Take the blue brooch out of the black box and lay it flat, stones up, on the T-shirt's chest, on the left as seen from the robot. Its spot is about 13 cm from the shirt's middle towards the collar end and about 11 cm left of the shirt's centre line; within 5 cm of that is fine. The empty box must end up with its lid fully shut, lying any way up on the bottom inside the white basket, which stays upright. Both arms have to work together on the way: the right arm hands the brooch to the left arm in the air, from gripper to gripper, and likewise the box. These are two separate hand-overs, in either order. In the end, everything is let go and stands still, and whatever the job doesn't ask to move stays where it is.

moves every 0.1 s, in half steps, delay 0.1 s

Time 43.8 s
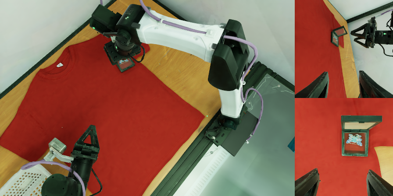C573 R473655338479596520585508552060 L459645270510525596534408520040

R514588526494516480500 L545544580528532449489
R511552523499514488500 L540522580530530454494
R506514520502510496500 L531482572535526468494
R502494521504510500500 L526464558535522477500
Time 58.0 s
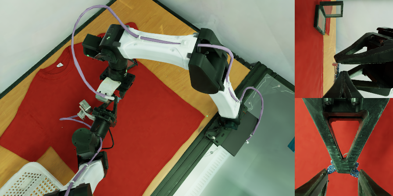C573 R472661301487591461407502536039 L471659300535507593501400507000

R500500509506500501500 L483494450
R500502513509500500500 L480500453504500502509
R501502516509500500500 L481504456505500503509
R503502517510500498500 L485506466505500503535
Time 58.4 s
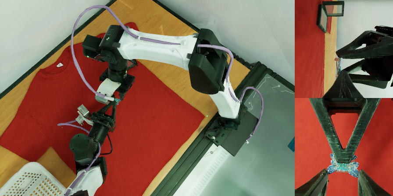C573 R472661299487590458406503535039 L470658295535508593501400508003

R503502517510500498500 L488516473502500501529
R500502513507500499500 L490520478500500500518
R501504512507500499500 L491502485505502503500
R499506511505500498500 L492490488509502504500
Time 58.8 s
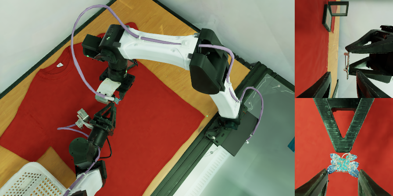C573 R472660300487591460406502535039 L470661292535510593500401511035

R501506507 L492486490512502503500
R502506505 L492484490512502503500
R501506503 L492484490512502503500
R502506501 L492482490514502504500
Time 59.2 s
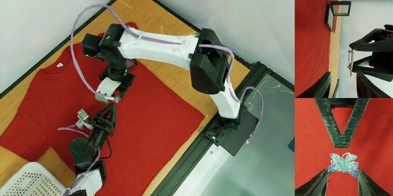C573 R472660301487592462406501535039 L469662292535511593500401512035

R501506498 L496480494514502504500
R501506498 L501478498513502506500
R501506498 L502480501511500505500
R501506498 L502484501507500503500
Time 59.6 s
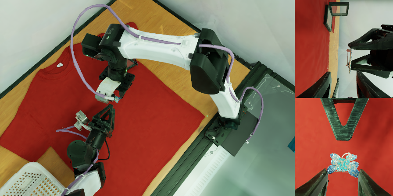C573 R472660301487592462406501535039 L469662291535509593500400509035

R501506498 L500490500
R501506498 L502496501
R501506498
R501506498
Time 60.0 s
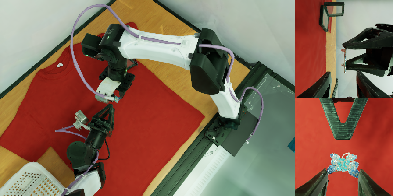C573 R472660301487592462406501535039 L469660291535506593501400506035

R500506500
R500506500 L502502510
R500504500 L507504519
R501504498 L507506528
R501504498 L509506537
R501504498 L511504543
R501504498 L511500543
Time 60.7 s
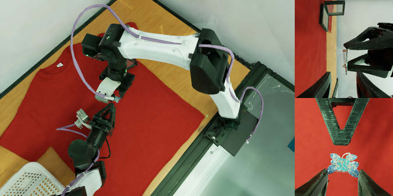C573 R472660301487592462406501535039 L470661293536506593502400506035

L506500540
L504498539
L502500534
L502500529496496498500
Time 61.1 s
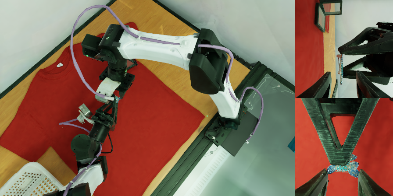C573 R472661301487592462406502535039 L471659297537505593502400505035

L501504522
L500506520
L499506517
L499504517
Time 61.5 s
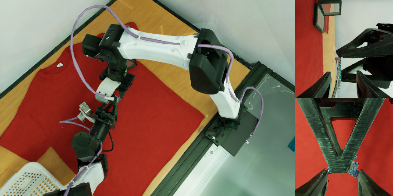C573 R472661301487592462406502535039 L472659298536505593502400505035

L501504518
L501502518
L500502513
L498504508
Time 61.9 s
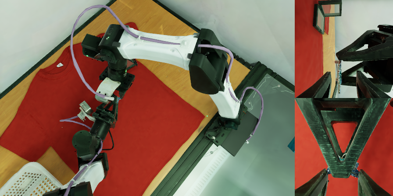C573 R472661301487592462406502535039 L472659299536505593502400505035

L498504504
hold
hold
hold
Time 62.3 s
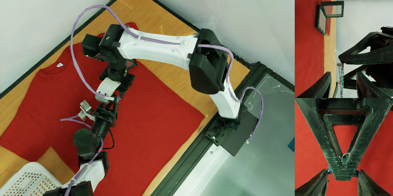C573 R472661301487592462406502535039 L472660300535507593502400507035

hold
L501498498500500500495
L500498500500500500495
L501498498500500500492
L501498498500500500492
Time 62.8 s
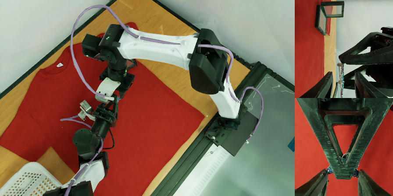C573 R472661301487592462406502535039 L472660300535507593502400507030

L500498500500500500492
L501498498500500500492
L501498498500500500492
L501498498500500500492
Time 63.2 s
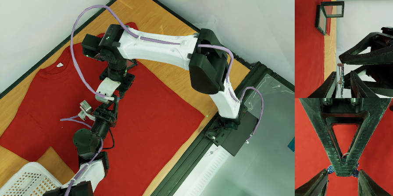C573 R472661301487592462406502535039 L472660300535507593502400507018

L500498500500500500493
L500498500500500500494
L500498500500500500495
L500496500502500501495
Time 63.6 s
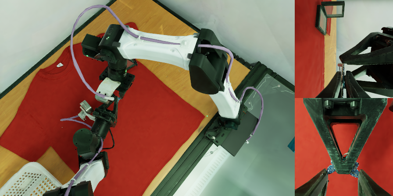C573 R472661301487592462406502535039 L472660300535507593501400507007

L500496500502500501495
L500494500
L500494500
L500496500
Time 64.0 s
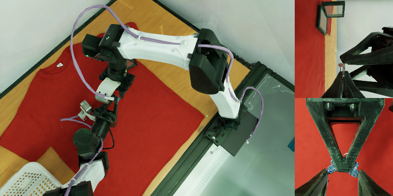C573 R472661301487592462406502535039 L472661300535507593502400507002

L500496500
L500496500500500500506
L500496500
L500496500
hold
L500496500
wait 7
R500500500502500501522
R500500500500500500522
R499500502502500501516
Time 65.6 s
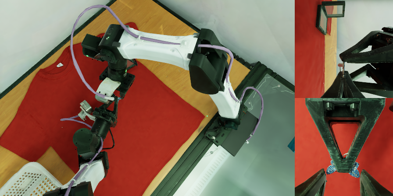C573 R472661301488592462406502535052 L472660300535508593502400508002

hold
hold
hold
R511494534500502500512 L495502487
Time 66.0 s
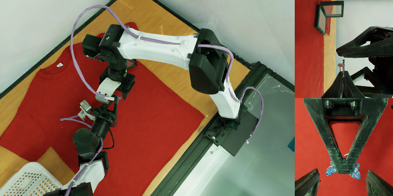C573 R472661301488592462406502535060 L472660300535507593502400507002

R523488564500504500512 L490502473
R518476605502540492515 L463506461495496502500
R509464634505576485508 L436510453488492501500
R493456640507608475509 L386516470476482504500
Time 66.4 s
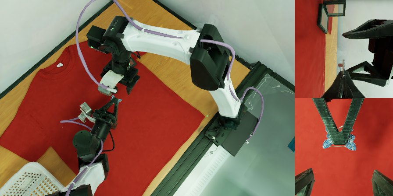C573 R474659310485592463410502543076 L471660297534509594501400509002

R489464634507626466500 L357530485464476507500
R492480622500640462505 L344548499452474509500
R500492619497648463500 L344554509446474508500
R507500613495654469500 L342562509442472506500
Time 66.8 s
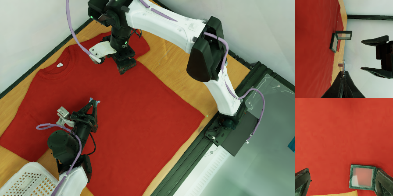C573 R470652329475594477447507584083 L449660296521522595501402522002

R507502613496658476500 L341570501438470506500
R504502612499660482500 L348578496437470504500
R498502614501662487500 L357594489436472501500
R487516609505654494500 L394610482443478496500
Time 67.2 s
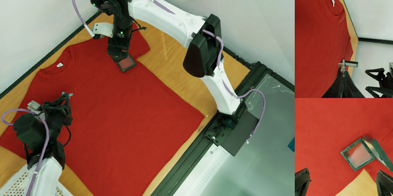C573 R472651342477597491515513598084 L425658301504540592502408540002

R484534601505648498500 L428610475450484494500
R487544580507620499500 L462592472463492494500
R484542568510594502500 L480570477474496495500
R489530552510562502500 L486550483484498497500
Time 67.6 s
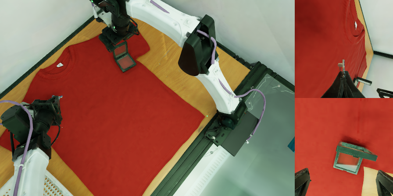C573 R470655352479598504569512571084 L415666300497556583497417556002

R492520541510538502500 L485542489490498498500
R494512532511522501500 L484538491492500498500
R496512529509514500500 L484536492494500499500
R497512525510510498500 L485534493494500499500
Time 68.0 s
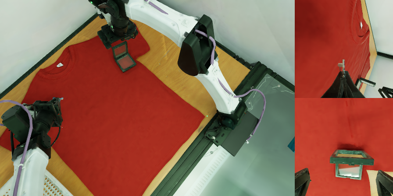C573 R469657354479597508581513558084 L414668299497559581497419559002

R497510525510508498500 L492524494
R498510523509508500500 L496508498
R499506517507504499500 L501496503
R499500511 L500492504
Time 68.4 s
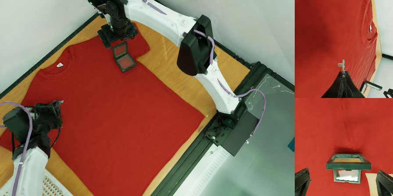C573 R469658356480597512583510555084 L413673298497562579496421562002

R500498504 L501494503
L502496501
L502496501
L504496502
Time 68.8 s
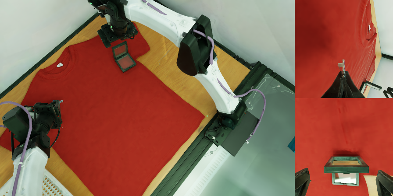C573 R469658357480597514583509555084 L413673298497562579496421561002

L502496501
L502496501
L502496501
L502496501
R500510500497498501508 L502504501
R499522502497494501508 L502512501
R499532502497492501505 L502520501
R502542501496492498500 L502528501
R503540499496492498500 L503534499
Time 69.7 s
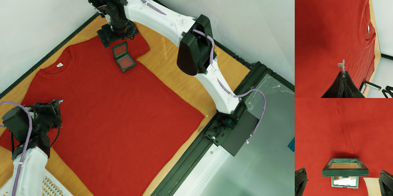C573 R469660358481597514583509555091 L412672298497561579497421561002

R499532497497492501500 L505540498
R499530497497492501500 L507540494
R500526496497494501500 L507536494
R497516497499494502495 L508532493
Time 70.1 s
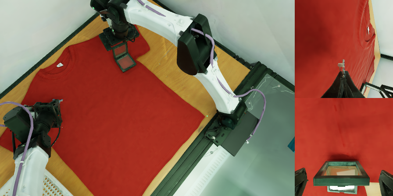C573 R469665359481597513583508556091 L412673299496560580497420560002

R497510497499494502495 L508532493
R500506496497494501500 L509532491495500496500
R501506494497494501500 L509534491495500496500
R501506494 L509532491495500496500
